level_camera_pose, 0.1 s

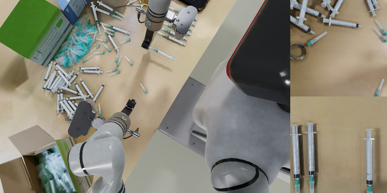R 13 714 251, -12 98 -17, -43 -21 -88, 4. L -46 657 14, 13 95 28, 43 -31 85, 18. Camera 754, 1 100 9, 100 -1 0
R503678313488598483457479412004 L489664254513595528543469585018

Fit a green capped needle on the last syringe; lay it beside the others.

R510681323490598486456483412000 L489664254513595528543469585017
